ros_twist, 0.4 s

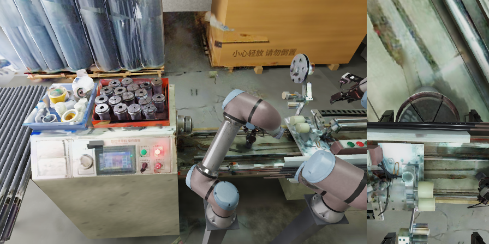R 374 -341 582, 48 -1 -88, -1 100 -1, 87. L 547 -48 91, -1 1 -100, -87 48 1, 87. Camera -427 496 1288, 70 -3 -71, -4 -100 0

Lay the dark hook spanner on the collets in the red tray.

right_twist: {linear: {x: 0.000, y: 0.000, z: 0.000}, angular: {x: 0.00, y: 0.00, z: 0.00}}
right_gripper: {position: 0.087}
left_twist: {linear: {x: 0.000, y: 0.000, z: 0.049}, angular: {x: 0.00, y: 0.00, z: 0.00}}
left_gripper: {position: 0.088}
